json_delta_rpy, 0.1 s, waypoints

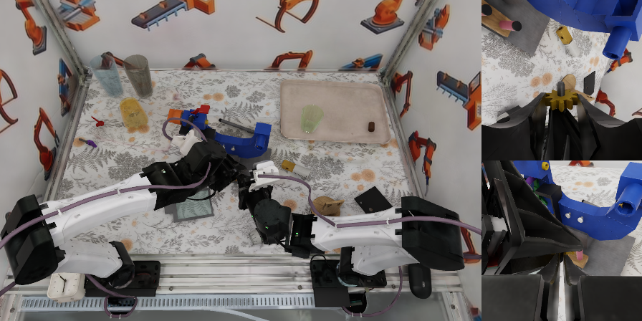R 209 -13 192, 93 36 -9, 35 -93 -13, 3. L 227 -2 190, 64 -44 -63, 30 -60 74, 33. Camera -172 7 954, 49 -2 -87, -1 -100 2

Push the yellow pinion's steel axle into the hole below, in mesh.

{"right": {"position": {"x": 0.2, "y": -0.8, "z": 0.9}, "rotation": {"roll": 0.4, "pitch": -0.1, "yaw": -0.3}, "grip": 0.00}, "left": {"position": {"x": 0.0, "y": 0.1, "z": 0.5}, "rotation": {"roll": 0.1, "pitch": -0.2, "yaw": 0.0}, "grip": 0.47}}
